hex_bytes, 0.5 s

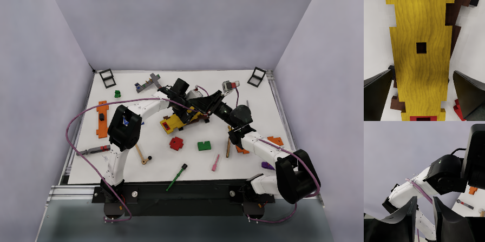R 37 640 474, -81 -27 53, 2 88 47, 24. L 2 903 580, 43 86 26, 53 -1 -85, 94. Camera 961, -1 86 51, 100 1 0

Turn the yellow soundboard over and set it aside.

800800800800800800BBE7F87FA867800800800011
